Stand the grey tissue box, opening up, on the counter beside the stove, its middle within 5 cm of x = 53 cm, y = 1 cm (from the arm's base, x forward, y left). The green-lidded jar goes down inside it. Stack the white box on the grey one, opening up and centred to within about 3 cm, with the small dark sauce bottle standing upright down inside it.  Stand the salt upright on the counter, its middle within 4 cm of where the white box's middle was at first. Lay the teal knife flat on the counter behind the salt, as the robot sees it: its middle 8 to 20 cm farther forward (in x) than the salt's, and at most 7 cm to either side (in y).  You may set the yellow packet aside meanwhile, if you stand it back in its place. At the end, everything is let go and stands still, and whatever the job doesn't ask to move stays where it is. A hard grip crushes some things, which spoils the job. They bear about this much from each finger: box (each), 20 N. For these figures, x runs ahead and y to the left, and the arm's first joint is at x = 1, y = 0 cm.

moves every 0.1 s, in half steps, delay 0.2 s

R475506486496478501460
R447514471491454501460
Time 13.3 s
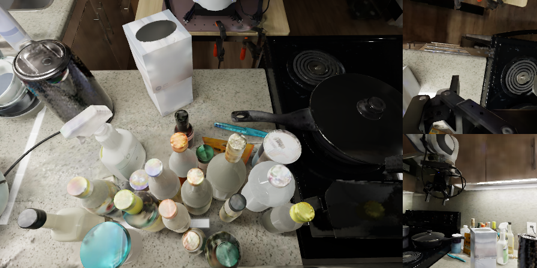C563 R529550401516598514597482515088e514484511

R421522456486432501460
R406526445486420501469
R402528440483414500478
R404528439484412502487
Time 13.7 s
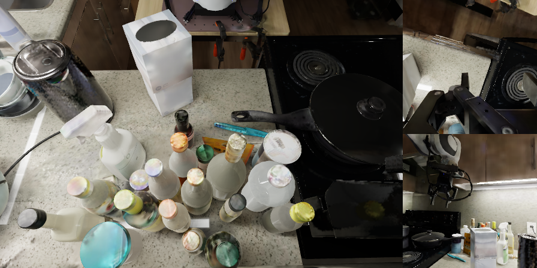C563 R518554397511599512588485546055e513483508

R407526439484410502500
R408524441482410503500
R410524439481410501500
R411524441481408501500
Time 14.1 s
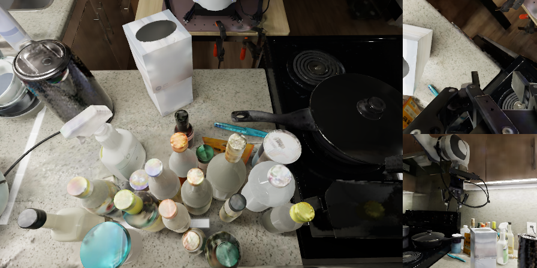C563 R505559390507599508564489576046e510482504

R413526444481408501500
R414528446482408503500
R415532448482408503500
R415538448482410503500
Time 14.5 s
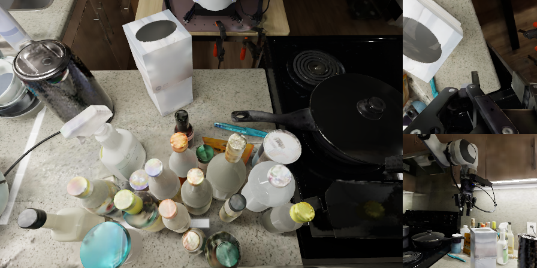C563 R492563383504600501523498597046e507482500

R417548446481410501500
R417556444481410501500
R430564447482418503500
R442568450485428503500
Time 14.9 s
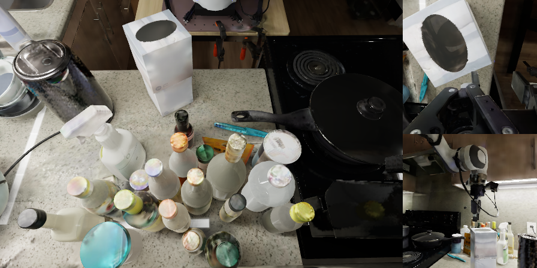C563 R479570376505600494479507597046e504482495

R469548463490452500500
R487528475494472499500
R498510484496484498500
R502498486495492496500
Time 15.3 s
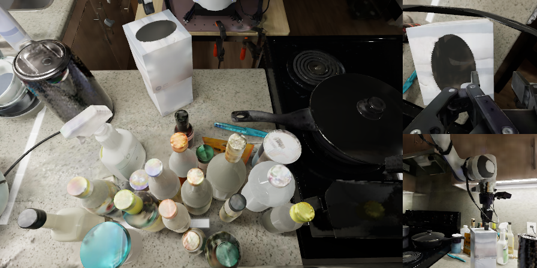C563 R472579372505600492453510587046e503482489

R502494489495494496500
R501492487495496496500
R500494490
R501494494
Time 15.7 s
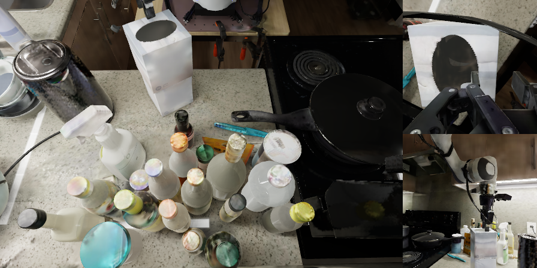C563 R472579371505599491450511586046e503482487

hold
hold
hold
hold
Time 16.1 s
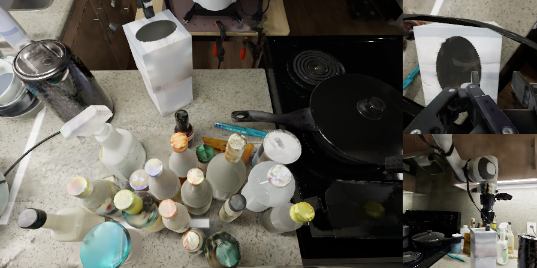C563 R472578370507599490449512585046e503482487

R500506500
R502512499
R500518497500498500500
R500524497
R500526497
R502528499
R503530500
R503530500
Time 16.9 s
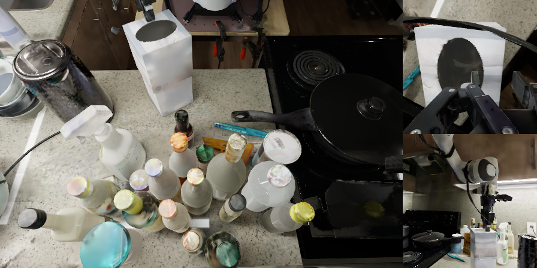C563 R472581369507599490448512585046e503482485

R503530500
R501530502
R502530503
R502530503
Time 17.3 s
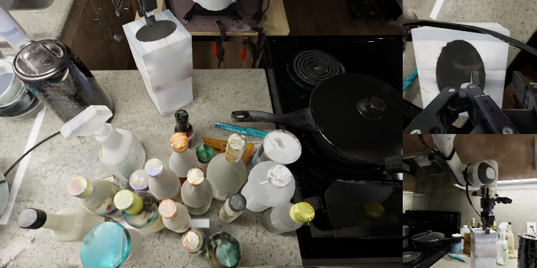C563 R472584368507599490448512585046e504482483

R504530502
R504524502
R502518503
R502512503
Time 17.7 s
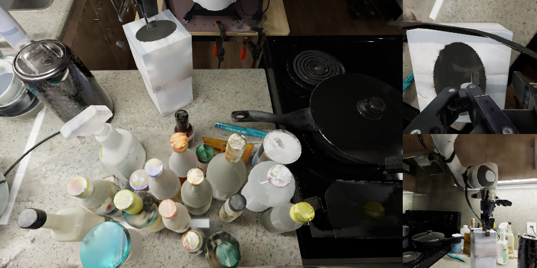C563 R472586368506599490448512585046e504482482

R502510503
R502508503
R502506503
R501504502
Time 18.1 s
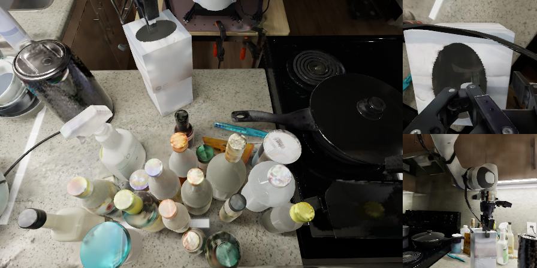C563 R473588368506599490448512585046e505482482

hold
hold
hold
hold
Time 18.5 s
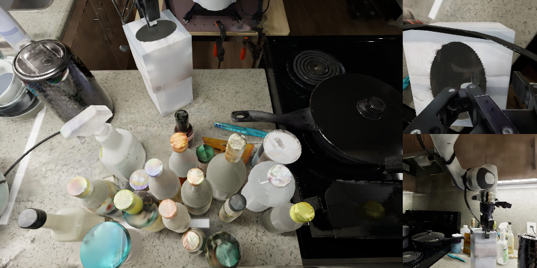C563 R473588368506599490448512585046e505482482

R498498501500498500482
R498498501500498500482
R498498501500500500483
R500498500500500500493
hold
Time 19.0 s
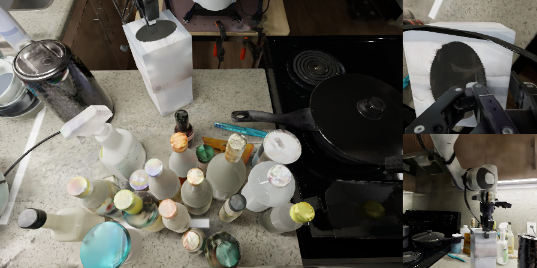C563 R473588368506599490448512584029e505482482

hold
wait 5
R500490500
R500482500
R498470501506500505500
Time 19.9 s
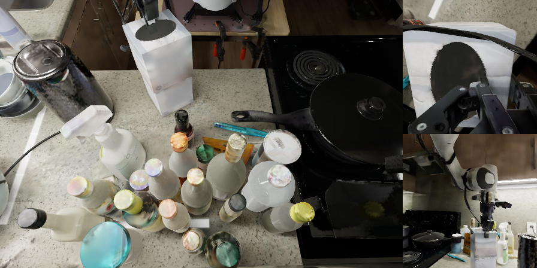C563 R473588368506599490448512584028e505482482

R500460503514500509500
R502458506514500509500
R499458506510502507500
R496472505509504506500
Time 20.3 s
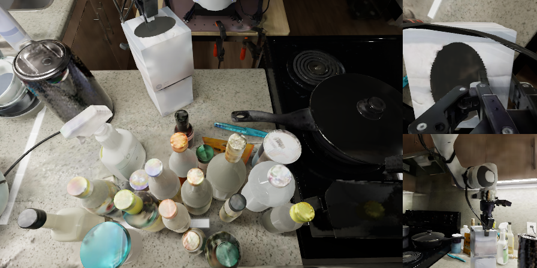C563 R473584368505600492446509584028e505481482

R494482509506504505500
R494488509506506505500
R497492510506506505500
R497492510506506505500
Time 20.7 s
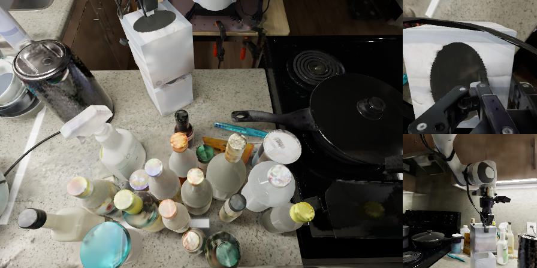C563 R473582368505600493446508584028e505481482

R497492510505504504500
R497492507505504504500
R498494504
R497496502
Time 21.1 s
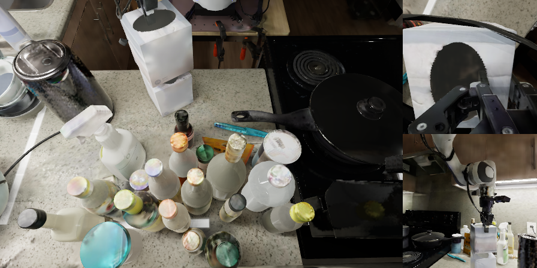C563 R473581368503600495447505585028e505481481

hold
hold
hold
hold
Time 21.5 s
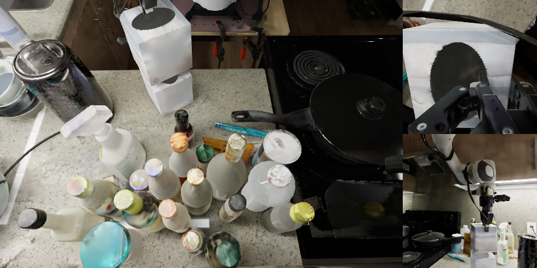C563 R472581369502600496448505585028e505481482

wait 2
R528488505499496498500
R553474509497492500500
R596472517497488500500
R629474525497486500500
R653492535498484497500
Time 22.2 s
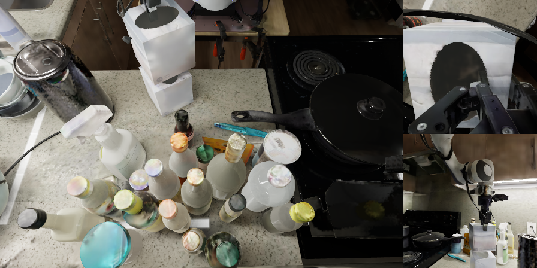C563 R478578369502600497445504584028e505481484

R664506540499482496500
R653528538498482494500
R638544534499482496500
R608574516498484497500
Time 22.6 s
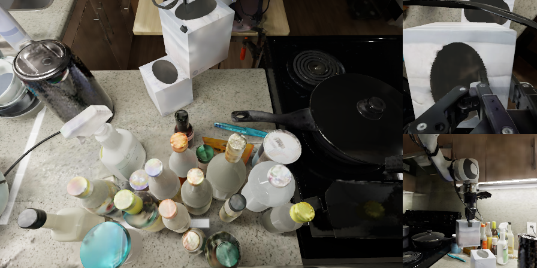C563 R500577372502600497438503578028e505481489

R586598500495484496500
R565628480495486496500
R551650468495486496500
R536652464496486495500
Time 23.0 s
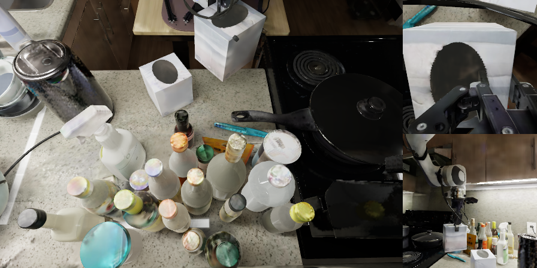C563 R516590374502600497431504573028e508481485

R523646464496486495500
R511622470498488497500
R502600476497490500500
R499576481497494500500
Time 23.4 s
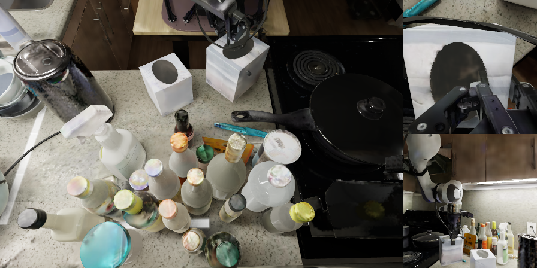C563 R520610370503600497428504569028e514482474

R499558486497494500500
R499546488496496498500
R499538488496496498500
R499526488496496498500
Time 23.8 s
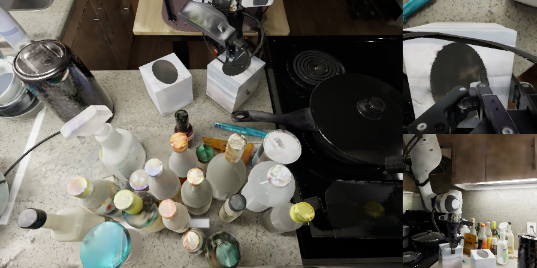C563 R520618369503600498427503568028e518483466

R499516491496496498500
R499510491495496496500
R500506490495496496500
R499506491495496496500
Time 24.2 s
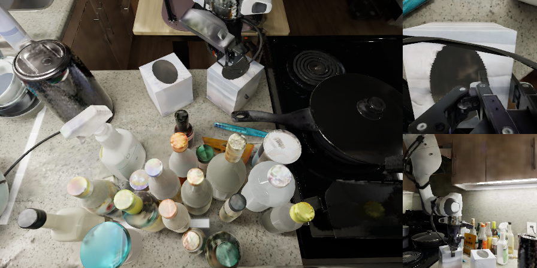C563 R520620369502600499427503568027e519484464

R499506491
R498506494
R498506497
R498506501
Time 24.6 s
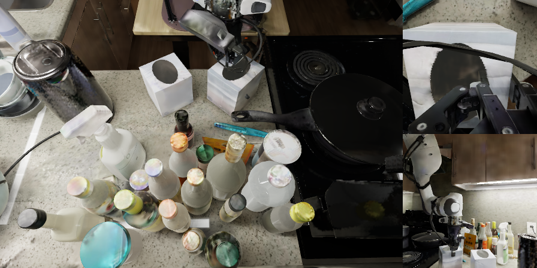C563 R520620368504600497426505567028e519484464

R498506501
R500506503
R498506504
R498506504501502502528
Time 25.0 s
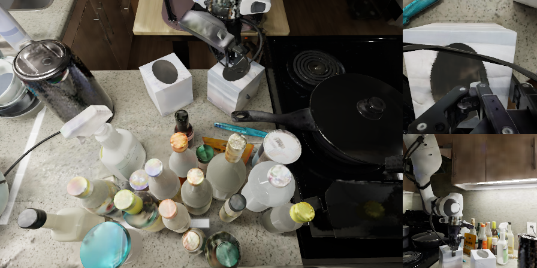C563 R520620368504600496426506567028e519484464

R498504504501502502528
R498502504501502502527
R500496500500500500518
R502464499500500500509
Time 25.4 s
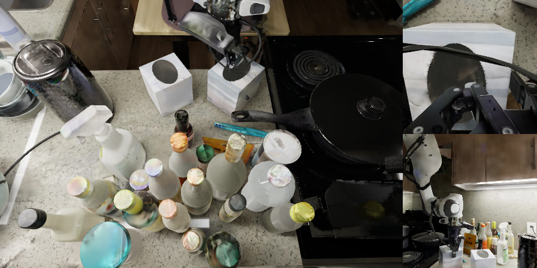C563 R519622368504600497426505567046e520484463

R502436499
R501412494497508500500
R501394494499514498500
R502396479498528501500
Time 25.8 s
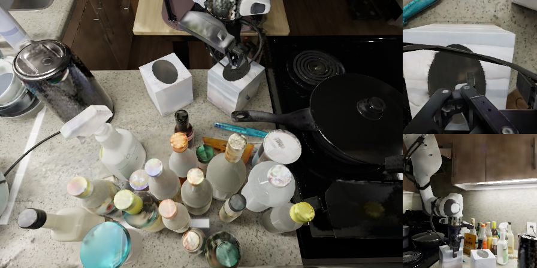C563 R520618367503600496425505566056e519483465

R503406463501536504500
R513424429500552510500
R525440401499562513500
R538458371498572518500
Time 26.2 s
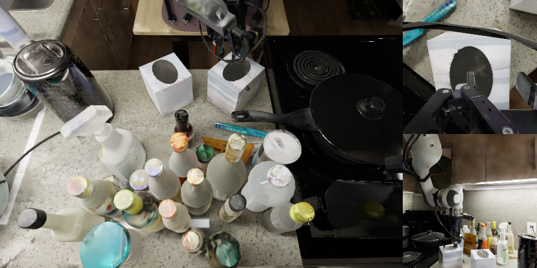C563 R521605362503600493436507577056e517483468

R543474351498576521500
R545488337499578526500
R546498331497576527500
R538502327498570528500
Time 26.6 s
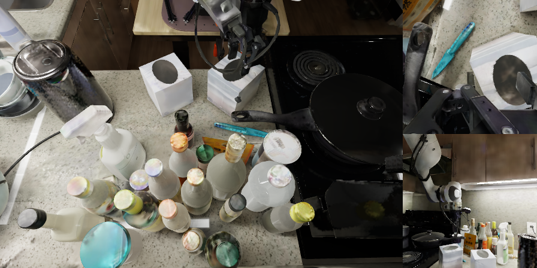C563 R527599344495599489467508594056e524486459

R530504326500566527500
R508504334504556519500
R491504341507550510500
R472512362515542497500
